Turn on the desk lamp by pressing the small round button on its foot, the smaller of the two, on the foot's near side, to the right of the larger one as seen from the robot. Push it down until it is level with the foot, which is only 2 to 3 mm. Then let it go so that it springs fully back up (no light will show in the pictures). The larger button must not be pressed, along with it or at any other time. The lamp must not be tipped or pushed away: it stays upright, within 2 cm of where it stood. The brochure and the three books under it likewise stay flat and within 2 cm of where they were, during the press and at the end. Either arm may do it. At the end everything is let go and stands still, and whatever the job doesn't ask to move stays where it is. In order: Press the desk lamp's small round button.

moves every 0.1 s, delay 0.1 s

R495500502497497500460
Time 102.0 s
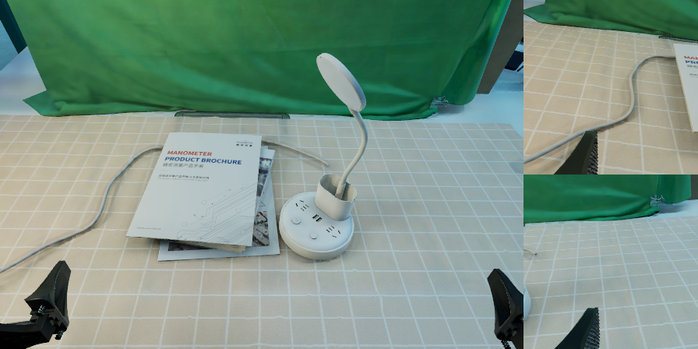C545 R587591293506522597600502494100 L429594295490523597599490513100

R490500504493494500460
R482499509488490499460
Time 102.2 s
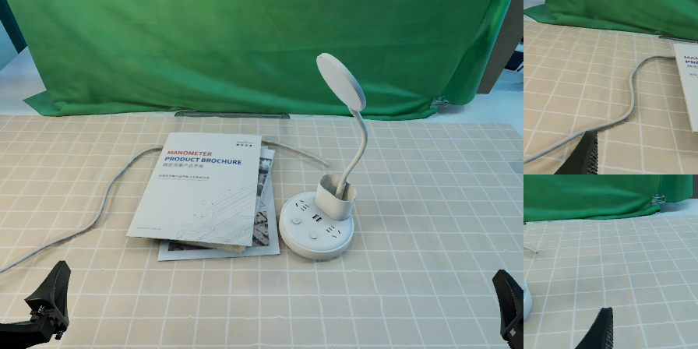C545 R586592293504524597600502495075 L429594295490523597599490513100

R477496512485487499460
R473495515484486498460
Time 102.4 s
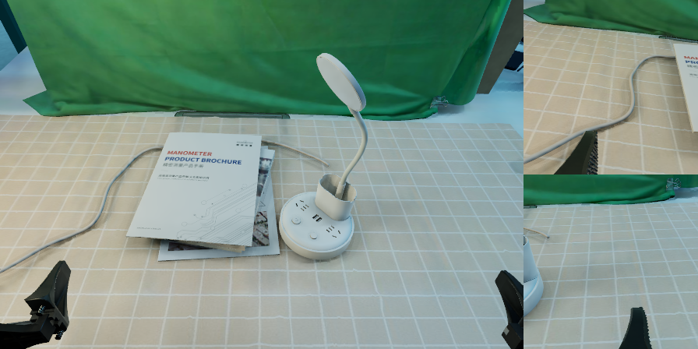C545 R584592295499532595600501501044 L429594295490523597599490513100

R470496517483485497465
R468498519483485496480
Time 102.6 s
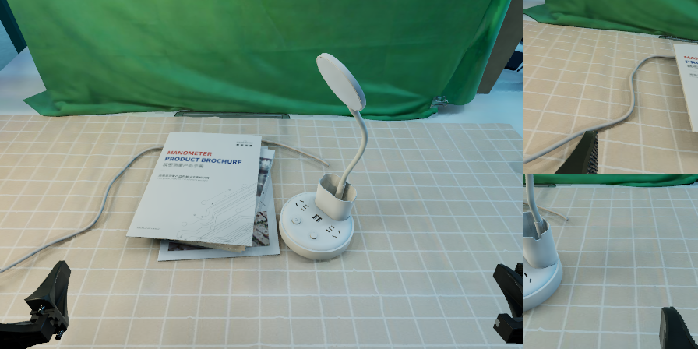C545 R579592297491541591600501509011 L429594295490523597599490513100

R465500521483485495500
R464503522484485495500
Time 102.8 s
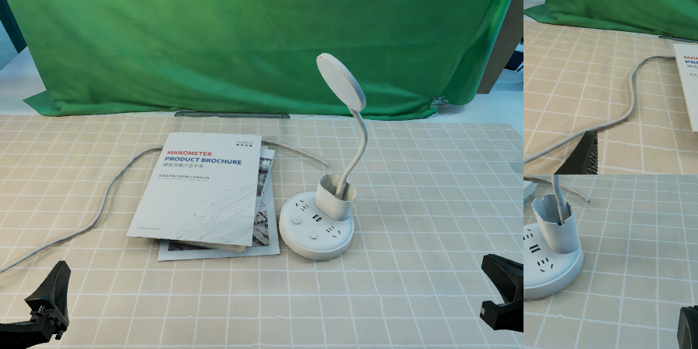C545 R574592300484550585598500518000 L429594295490523597599490513100

R462504523485486495500
R473503517490489495500
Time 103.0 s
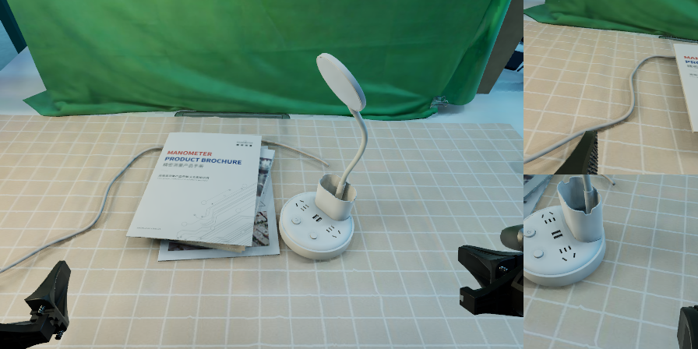C545 R568592304479559578596499527000 L429594295490523597599490513100

R472505517490490496500
R469508518490489495500
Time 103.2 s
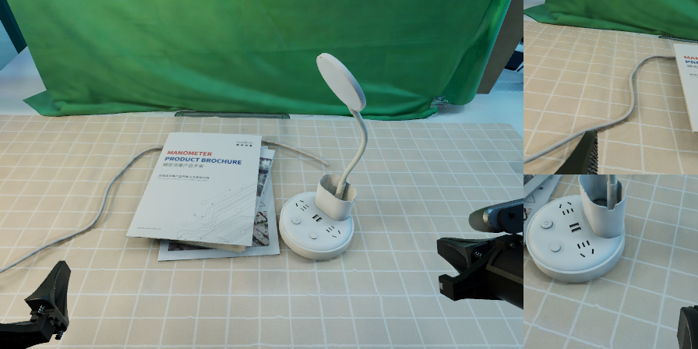C545 R563593307476564573594499533000 L429594295490523597599490513100

R467508518490490496500
R466510519491490495500
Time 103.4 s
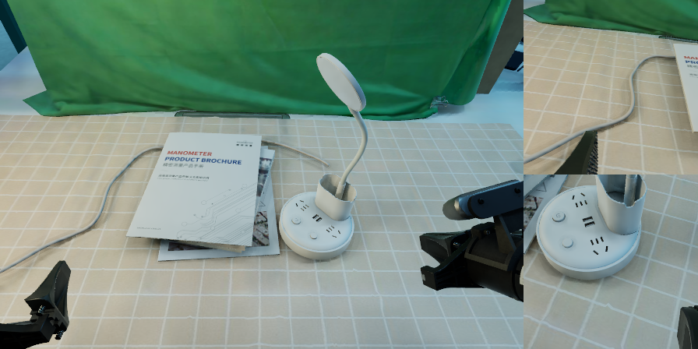C545 R558595310473569567592499538000 L429594295490523597599490513100

R465512519490491495500
R464514520490490495500
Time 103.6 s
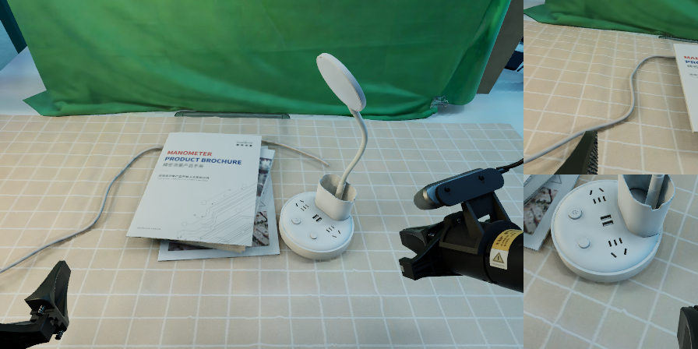C545 R553597313472574561590499543000 L429594295490523597599490513100

R475510514493493496500
R475512514494494497500
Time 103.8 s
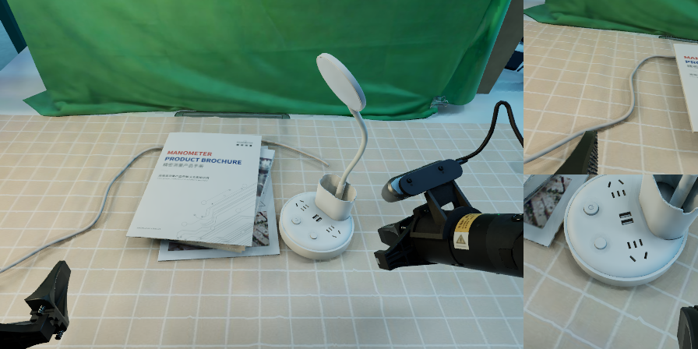C545 R548600316471579555588499548000 L429594295490523597599490513100

R473515515494494496500
R472517516493494496500
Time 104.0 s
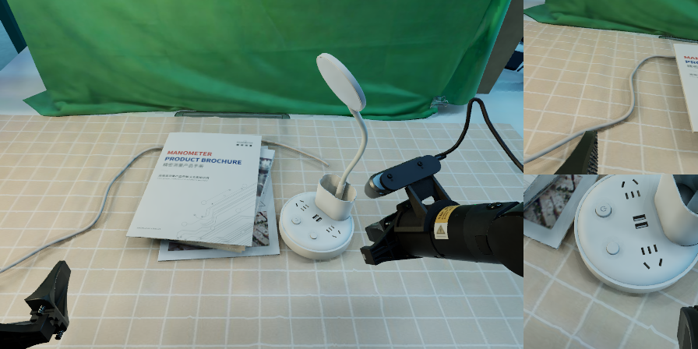C545 R544602318471581551586499550000 L429594295490523597599490513100

R475514514494494496500
R480512512496495497500
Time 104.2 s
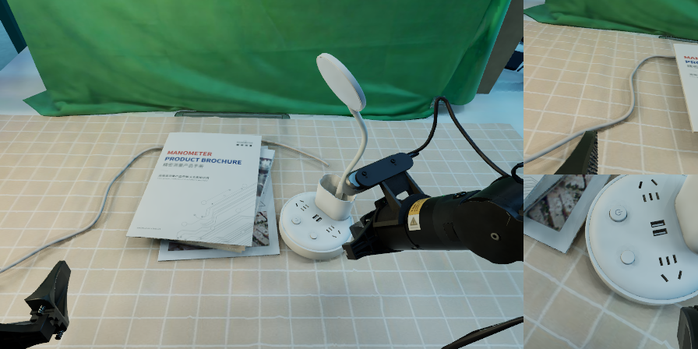C545 R540605321472584547585499553000 L429594295490523597599490513100

R483511510497496498500
R486509508497497498500
